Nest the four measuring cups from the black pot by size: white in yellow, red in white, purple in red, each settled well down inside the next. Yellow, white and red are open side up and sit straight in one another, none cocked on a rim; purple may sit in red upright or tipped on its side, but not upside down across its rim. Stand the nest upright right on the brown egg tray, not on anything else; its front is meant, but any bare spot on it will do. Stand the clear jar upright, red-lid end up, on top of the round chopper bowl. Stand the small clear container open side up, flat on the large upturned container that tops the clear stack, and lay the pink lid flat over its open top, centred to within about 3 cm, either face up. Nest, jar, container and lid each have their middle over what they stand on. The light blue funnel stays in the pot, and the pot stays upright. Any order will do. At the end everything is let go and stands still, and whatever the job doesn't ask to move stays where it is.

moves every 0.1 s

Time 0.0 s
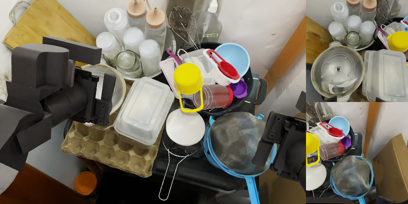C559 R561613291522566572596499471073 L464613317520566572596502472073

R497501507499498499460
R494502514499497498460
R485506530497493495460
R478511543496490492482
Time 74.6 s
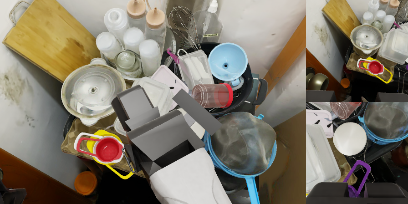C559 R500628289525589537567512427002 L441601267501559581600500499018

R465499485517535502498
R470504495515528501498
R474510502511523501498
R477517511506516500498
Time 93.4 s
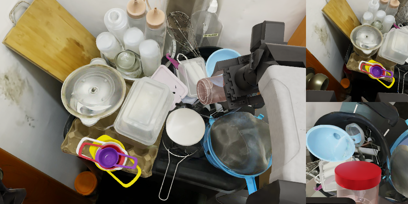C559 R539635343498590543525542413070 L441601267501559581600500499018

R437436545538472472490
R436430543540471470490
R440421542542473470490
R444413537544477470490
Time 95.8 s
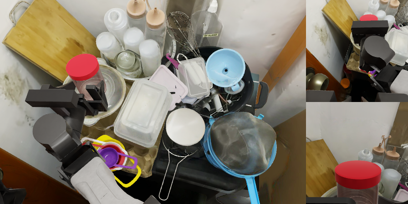C559 R455623340507493600599491492070 L441601267501559581600500499018

R491480501509497509490
R491480501509497509490
R491480501509497509490
R491480501509497508490
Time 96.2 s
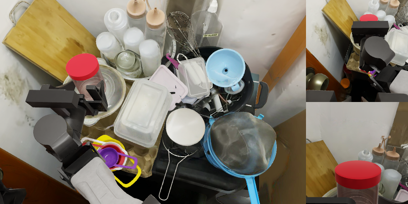C559 R455623340507492599599493492070 L441601267501559581600500499018

R493481501508498507490
R494482501507498506490
R495484501505498505490
R496487501504499503490
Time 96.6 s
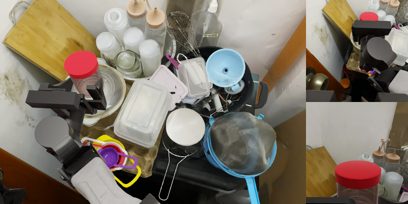C559 R454620341507487599600498493070 L441601267501559581600500499018

R497491501502499502490
R498493501
R500498500
hold
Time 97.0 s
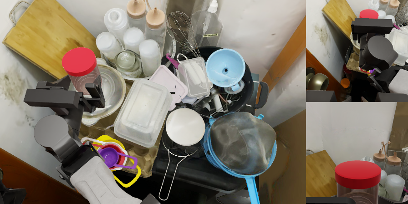C559 R454618341506486599600500493070 L441601267501559581600500499018

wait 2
R500504500499500500490
R499507501500500501490
R498508501
R498510502500500502490
R497512502500500503490
R498510502500500504490
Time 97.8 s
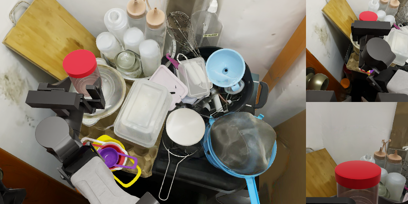C559 R453621341506486599600500494070 L441601267501559581600500499018

R498509501501500504490
R498508501501501503490
R499507501501501503490
R500509501
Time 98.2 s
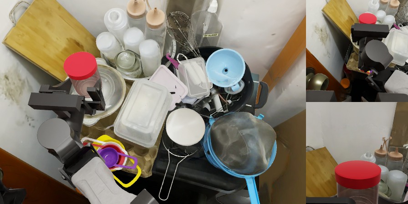C559 R453623342506486599600501494070 L441601267501559581600500499018

R500509500
R501508500
R501506500
R501506500
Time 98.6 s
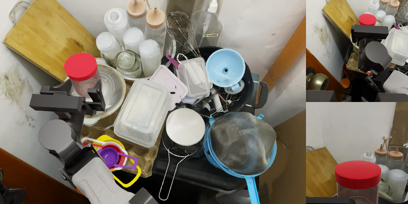C559 R453624342507485599600502494070 L441601267501559581600500499018

R501506500
R501506500
R501506500
R501506500
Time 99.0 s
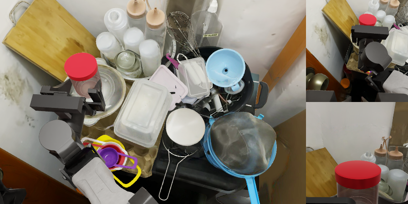C559 R453624342507485599600503493070 L441601267501559581600500499018

R501506500
R501506499
R501506499
R500506500
R500506500
R500506500
R500506500
R500506500
R500505500
R500505500
R500505500
R500505500
R500505499
R500505499
R500505500
R500505500
R500505500
R500505500
R500505499
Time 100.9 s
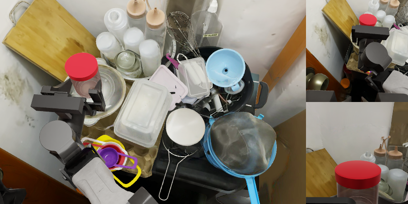C559 R453624342508484598600505493070 L441601267501559581600500499018

R500504500499500499514
R500505500499500499505
R500504500499500499505
R500504500
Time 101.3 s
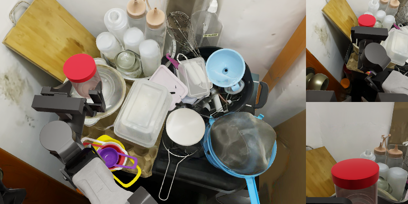C559 R453627342508486599600503493074 L441601267501559581600500499018

R500499499
R500488499503500502500
R500478500505499504500
R499477497503499505500
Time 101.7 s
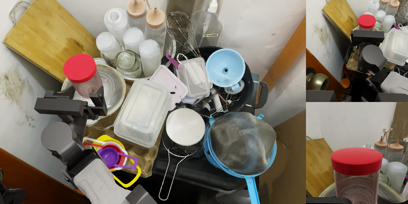C559 R453631342507490599600499492074 L441601267501559581600500499018

R499478494501499505500
R499477487495499505500
R499476481490499504500
R498469476486499505500
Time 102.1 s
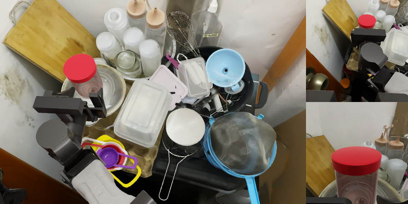C559 R453630339507497600600500493074 L441601267501559581600500499018

R497467473484499505500
R501466473483499504500
R503465474483500504500
R513454478488499504500
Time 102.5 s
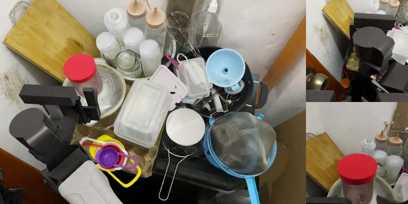C559 R452622332506513599600502494074 L441601267501559581600500499018

R522443481494498505500
R531436484500497505500
R535431488504497505500
R543443499504497503500
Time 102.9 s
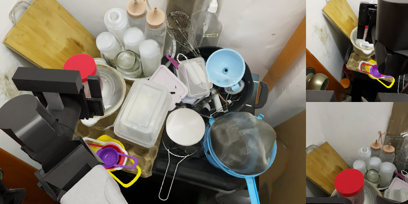C559 R459604327503514599600507496074 L441601267501559581600500499018

R548458508502496499500
R550480521498495494500
R550495528494494490500
R551506532491492488500
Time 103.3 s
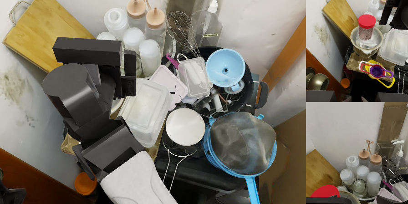C559 R477599335503517599600504496074 L441601267501559581600500499018

R552507533490491488500
R552507533491490490500
R552511532490489490500
R553516527489488491500
